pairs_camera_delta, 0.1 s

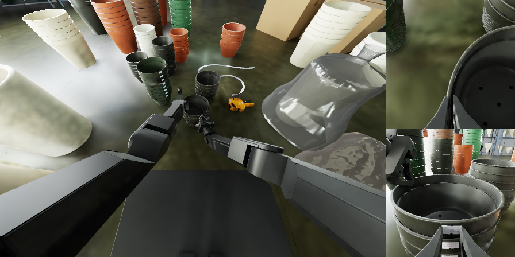R 58 -73 731, -32 -81 49, 95 -28 15, 20. L -81 -172 777, 0 -25 97, 100 -2 0, 5. Base. Camera 768, -1 -50 -86

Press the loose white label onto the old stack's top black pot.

R: position x=-5 y=-6 z=+0 rotation rx=+0.2 ry=-0.7 rz=-0.3 grip=-5 | L: position x=+0 y=+0 z=+0 grip=-5 | base forward=+0 left=+0 turn_left=+0.0
